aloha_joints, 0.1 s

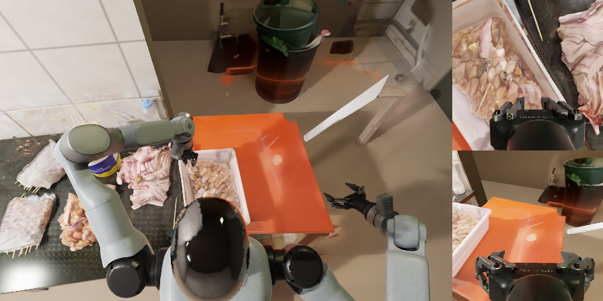R joints -143 47 111 121 55 -32 -50, 298 -459 237, 74 33 -59, 38 -92 -3, 102. L joints 124 66 -68 -95 13 -46 36, 474 126 123, 0 0 -100, 35 94 0, 30. Camera -91 -23 1201, 51 -1 -86, -3 -100 0
[2.170, 1.147, -1.193, -1.666, 0.227, -0.808, 0.629, 0.30, -2.498, 0.825, 1.929, 2.109, 0.954, -0.562, -0.867, 1.00]

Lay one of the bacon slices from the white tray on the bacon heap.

[2.080, 1.103, -1.105, -1.739, 0.214, -0.787, 0.600, 0.26, -2.498, 0.825, 1.929, 2.109, 0.954, -0.562, -0.867, 1.00]
